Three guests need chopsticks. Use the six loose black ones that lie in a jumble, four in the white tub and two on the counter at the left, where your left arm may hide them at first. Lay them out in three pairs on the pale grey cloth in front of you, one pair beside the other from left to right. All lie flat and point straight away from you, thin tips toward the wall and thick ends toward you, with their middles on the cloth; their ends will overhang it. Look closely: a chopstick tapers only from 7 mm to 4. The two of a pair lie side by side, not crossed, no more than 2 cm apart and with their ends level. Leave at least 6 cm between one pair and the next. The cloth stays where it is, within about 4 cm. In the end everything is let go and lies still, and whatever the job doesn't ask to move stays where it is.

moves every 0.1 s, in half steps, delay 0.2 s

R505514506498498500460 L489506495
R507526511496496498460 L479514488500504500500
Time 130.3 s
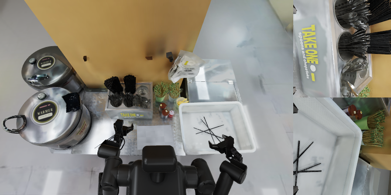C563 R620784315471559575593497537107e587767206 L456786345513557581599499484107e437780230

R512546523483484492460 L455530474498522500500e410446438
R515560529471472487460e613462527 L438540466498538502500e376414424
R517568532462460480460e641444549 L420546462479540514500
R519574530455454474465 L426548459462542520500
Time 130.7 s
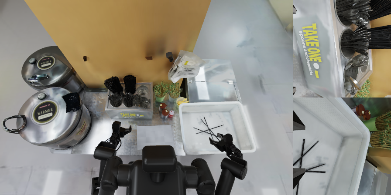C563 R622791318468567568589497545059e596764210 L452788343525555579596498472107e427774225

R519574532457452468481 L433528474460542526500
R521572534460454464492 L437526476457538532500
R521572532464454461500 L444522477459538536500
R521572532466452459500 L446524477459538538500
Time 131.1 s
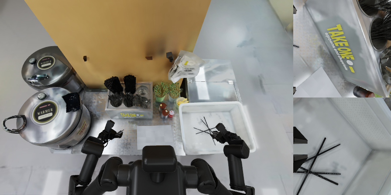C563 R626806325469589533570498572019e622752225 L438797334536578551583498444107e401757231

R521574528472458461500 L450528477462532540500
R521574528478462462500 L452528479466528539500e452384607
R512574521488476477500 L456534478477518528500e472414567
R508570519495492492500 L450538481488506519500
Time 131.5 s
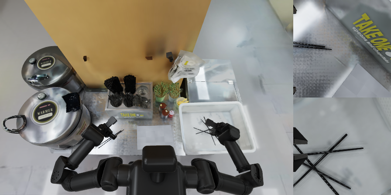C563 R631821331491599506543499590017e635741246 L428803329521596518566500425107e384737251

R503552510 L472536483493502507500
R499530506 L487528491
R500512504 L495514494
R500504500 L498506496
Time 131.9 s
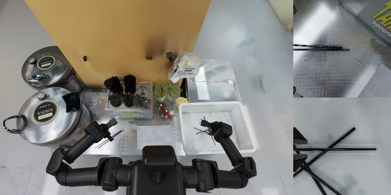C563 R632833333497600501537500593017e633746254 L421809326511599509562500421107e381727258

Le499492506
Le499492506
hold
hold
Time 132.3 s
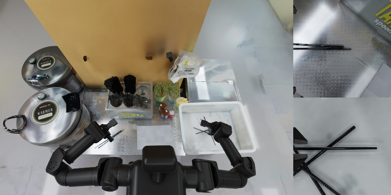C563 R632834333497600501537500593017e632746254 L421811325511599509562500421107e381727258

hold
Re513476511
Re524450524
R504498500e525440532
Re521440534
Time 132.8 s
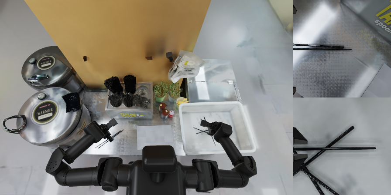C563 R632835333496600501537500593017e634743256 L421811325511599509562500421107e381726258

R504498502e516440539
R504498502e512442539
R506496503e508448537
R507494505e503454534
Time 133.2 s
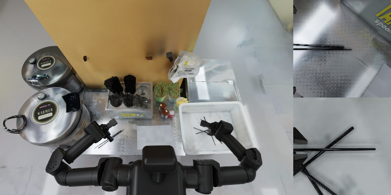C563 R632835333496600501537501593017e638731262 L421811325511599509562500421107e381726258

R507492507
R507492507
R504498504
hold
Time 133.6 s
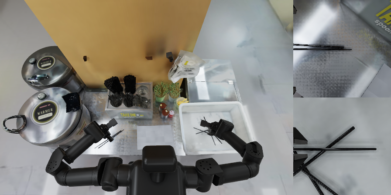C563 R632835333497600501537500593017e639724268 L421811325511599509562500421107e381726258

hold
hold
hold
R500510498 L493508495500500502460
R500520496 L485514489500500502460
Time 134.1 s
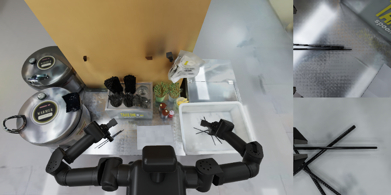C563 R633834334497600501537500593017e639724268 L421811325511599509562500421107e381726258

R499526494 L469532471496500502460
R500524496 L454548456492500505460
R500516496 L440564442489498509460
R500510496 L432568436489498511462
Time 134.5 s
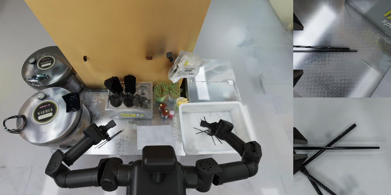C563 R633838334497600501537500593017e638725269 L416815323509599508561501421061e381727254

R500506498500500498483 L436568436489500511478
R500502498500500498483 L440566442489500509490
R498502498500500500492 L458560458492500505500
R500502498500500500495 L471554469
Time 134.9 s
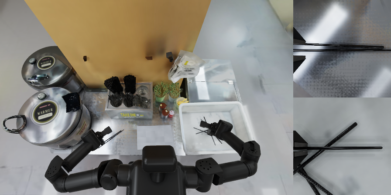C563 R633839333498600501537499593007e638726270 L402828312501600502561501421019e381727248

R500494498500500500495 L484538481
R500486498498500500495 L493524493
R500460500 L500510500
R500440504
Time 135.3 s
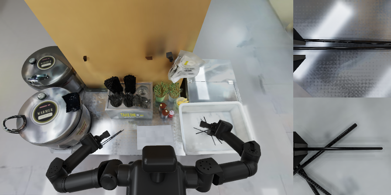C563 R633839333498600501537500593005e638725269 L397837306500600500561500421018e381728247

R501418506
R498406504
R501408508
R501420506
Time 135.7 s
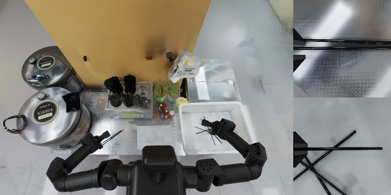C563 R633826332498600500537501593005e640720265 L397838307500600500561500421018e381728248

R498444504
R498464504
R500484502
R502494502
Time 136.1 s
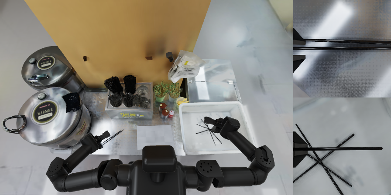C563 R633812333498600500537501593005e641715260 L397838307500600500561500421018e381728248

hold
hold
L500506498
L498510498
L498512498
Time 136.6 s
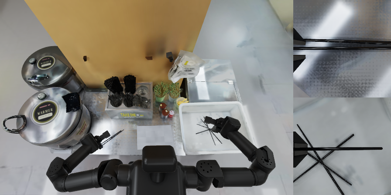C563 R633811333498600501537500593005e641714259 L397838307500600500561500421018e381728248

L498512500
L500512500
L498510500
L498510500
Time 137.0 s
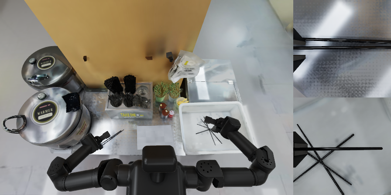C563 R633811333498600501537500593005e641714259 L397840306500600499561500421018e381729249

L498508500
L500506500
L500506500
L500508500
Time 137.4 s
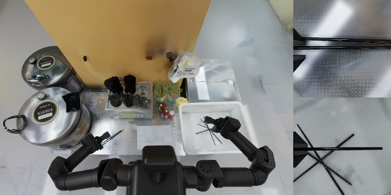C563 R633811333498600501537500593005e641714259 L397842306500600499561500421018e381730250

L500500500
L500500500
hold
hold
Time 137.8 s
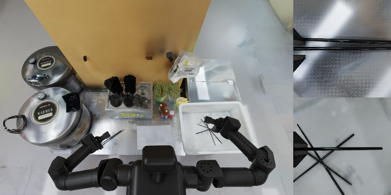C563 R633811333498600501537500593005e641714259 L397842306500600499561500421018e382730250

L500500500500500500482
L500500500500500500482
L500500500500500500492
L500500500500500500494
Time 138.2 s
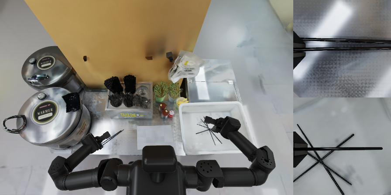C563 R633811333498600501537500593005e641714259 L397842306500600500561500421008e382730250

L500500500500500500494
L500500500500500500494
L500492500
L500484500
L502462500
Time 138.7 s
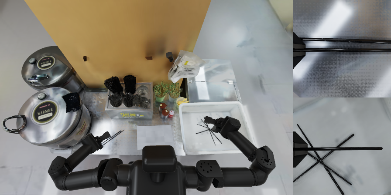C563 R633811333498600501537500593005e641714259 L397842306500600500561500421006e382730250

L502444498
L502450500
L502462498
L502480498
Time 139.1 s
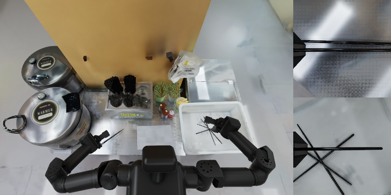C563 R633811333498600501537500593005e641714259 L396834307500600499561500421006e381727247

L502494500
hold
hold
hold
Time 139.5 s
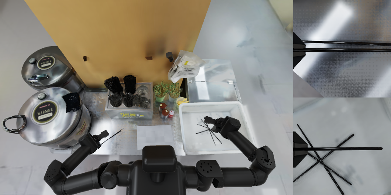C563 R633811333498600501537500593005e641714259 L396830307500600500561500421006e381726244

R488492499 L514498499
R476482498 L528498497
R444462499504508504495 L562496496500492500495
R419446496507516507495 L588492493500486500495
R395438496510528515495 L612490497502476498495
R387436497512540519495 L625490500502464498495
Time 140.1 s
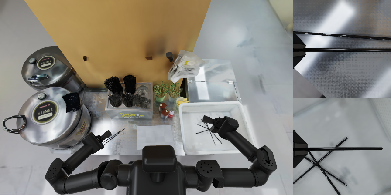C563 R625806332496600502542500591005e642713259 L405830304499600499565500424006e382730246

R383440499512542521495 L637492505504460496495
R382446501510542523495 L635492509504454498495e541580548
R375456498506548524495 L650494497502444500495e537564547
R363462495502552524495 L676490493500434500495e540564540
